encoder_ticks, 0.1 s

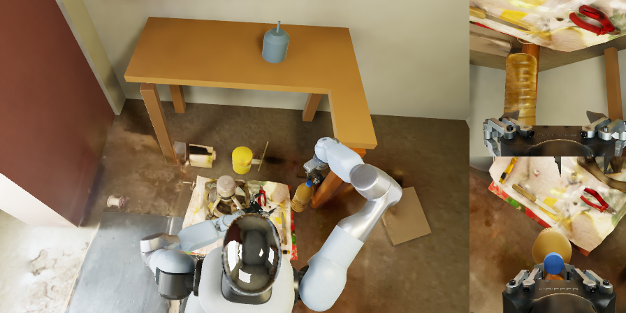R joints 64 61 -131 78 35 19 -51, 533 -315 316, -1 0 -100, 80 60 -1, 30. L joints 34 -61 42 -87 143 5 8, 484 -129 184, 62 -74 -25, 76 65 0, 103. Camera -139 35 1568, 54 3 -84, 7 -100 1
2778,2740,562,2937,2441,2263,1471,30,2431,1354,2523,1062,3675,2108,2141,103

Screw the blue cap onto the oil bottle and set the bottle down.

2799,2716,548,2952,2422,2276,1480,0,2438,1367,2525,1046,3678,2107,2144,103
